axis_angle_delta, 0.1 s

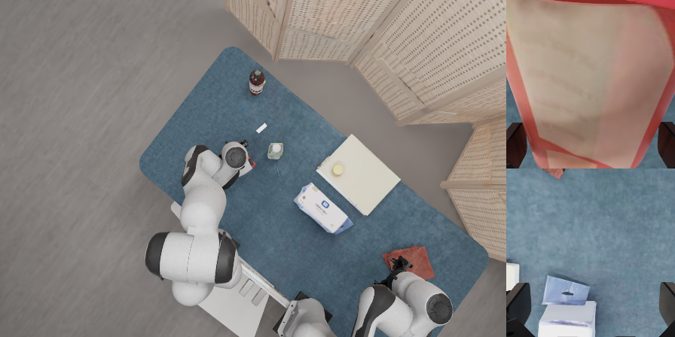R 338 -262 310, 0 0 -100, -100 1 0, 85. L 368 438 73, 7 19 -98, -93 37 0, 85. Camera 312 287 1433, 4 2 -100, 60 -80 0

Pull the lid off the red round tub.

right position: -0.9 2.7 -0.8; rotation: 0.61 0.58 -0.54 5.6; gripper: 4.5
left position: 0.1 -0.1 -0.1; gripper: 4.5
